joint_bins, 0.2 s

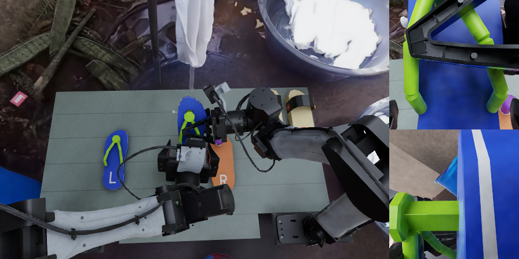R joints 32 107 38 60 -62 47, 251 0 297, -9 99 -7, 58 -1 -81, 49. L joints -79 104 58 -16 -62 -56, 214 -1 259, 91 -5 -42, -8 -100 -5, 97. Camera 55 3 883, 31 -3 -95, -3 -100 2

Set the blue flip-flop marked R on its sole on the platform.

128 128 128 128 128 128 21 128 128 128 128 128 128 150
